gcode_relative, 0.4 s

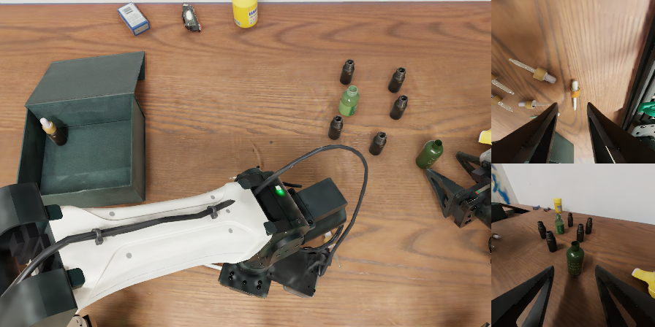R 329 -294 53, 83 50 -24, 51 -86 0, 59. L 149 34 64, 3 15 -99, -97 23 1, 41. Camera 6 -4 711, 44 7 -90, 5 -100 -5

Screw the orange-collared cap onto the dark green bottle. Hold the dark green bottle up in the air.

T1 G91 G1 X-0.1 Y-0.1 Z-0.1 A-0.4 B-0.2 C0.0 S60.4
T2 G91 G1 X0.0 Y0.1 Z-0.1 A0.0 B0.1 C-0.2 S39.9
